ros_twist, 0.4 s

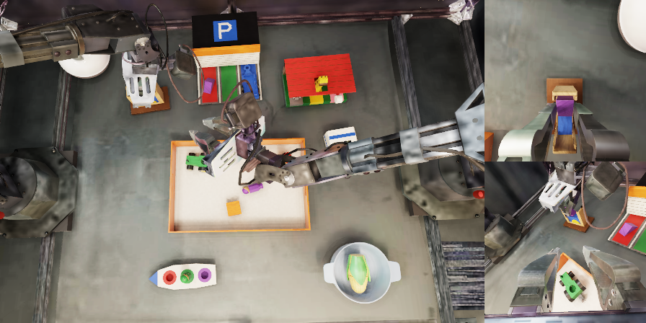R 98 67 133, 53 77 -36, 68 -64 -37, 33. L 220 223 58, -3 25 -97, 99 12 1, 19. Camera -108 -17 725, 22 1 -98, -4 -100 -2

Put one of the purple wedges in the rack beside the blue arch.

right_twist: {linear: {x: 0.000, y: 0.000, z: 0.000}, angular: {x: 0.00, y: 0.00, z: 0.00}}
right_gripper: {position: 0.034}
left_twist: {linear: {x: 0.003, y: -0.001, z: -0.003}, angular: {x: 0.00, y: 0.00, z: 0.00}}
left_gripper: {position: 0.007}
